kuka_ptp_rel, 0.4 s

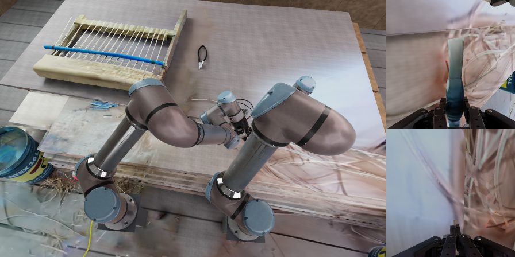R joints 55 -66 110 -131 -84 -114, 538 -457 125, 2 13 -99, -98 18 0, 2. L joints 36 -42 91 -156 -127 -214, 402 -329 93, -37 -54 -76, -30 -71 64, 31. Camera -82 -45 1107, 47 2 -88, 7 -100 1

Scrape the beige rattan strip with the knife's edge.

R: PTP_REL {A1 -0.96, A2 3.42, A3 0.61, A4 -3.93, A5 -0.02, A6 -0.96}
R: GRIP(0.0)
L: PTP_REL {A1 1.09, A2 5.84, A3 -11.45, A4 6.63, A5 -0.58, A6 1.18}
L: GRIP(0.0)
